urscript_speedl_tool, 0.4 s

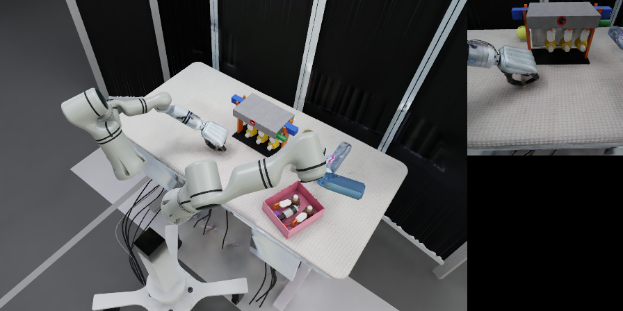R 298 982 836, 64 -1 77, 0 100 1, 64, tips -20 86 122, -33 140 137, -29 87 77, -41 86 60, -60 81 54. L -69 1143 981, -10 98 -15, 91 3 -42, 13, tips 14 97 106, 41 110 135, 36 84 80, 49 85 63, 64 81 53. Camera 1150, 0 77 64, 100 0 0

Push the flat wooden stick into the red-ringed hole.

speedl(in_tool([0.000, 0.000, 0.000, 0.00, 0.00, 0.00]), a=5) # right
rq_move(82) # right
set_thumb([0.000, 0.000, 0.000]) # right
set_index([0.000, 0.000, 0.000]) # right
set_middle([0.000, 0.000, 0.000]) # right
set_ring([0.000, 0.000, 0.000]) # right
set_little([0.000, 0.000, 0.000]) # right
speedl(in_tool([-0.045, -0.056, -0.164, 0.00, -0.01, 0.00]), a=5) # left
rq_move(206) # left
set_thumb([0.000, 0.000, 0.000]) # left
set_index([0.000, 0.000, 0.000]) # left
set_middle([0.000, 0.000, 0.000]) # left
set_ring([0.000, 0.000, 0.000]) # left
set_little([0.000, 0.000, 0.000]) # left
